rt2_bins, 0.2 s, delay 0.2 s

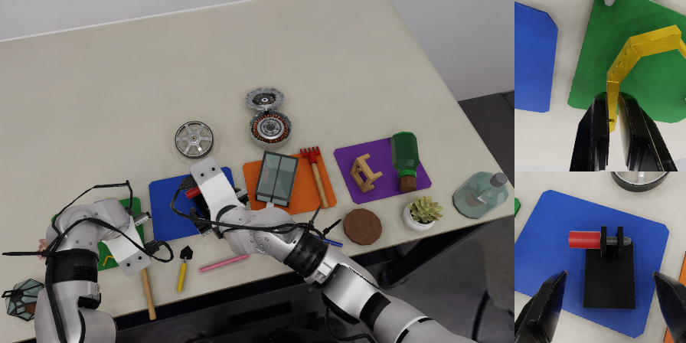R 380 86 48, 69 27 -68, 35 -94 -1, 77. L 363 263 39, 31 14 -94, -37 93 2, 8. Camera 68 60 712, 47 -10 -88, -20 -98 0

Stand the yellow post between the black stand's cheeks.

0 128 128 128 128 128 128 19 128 128 128 128 128 128 255
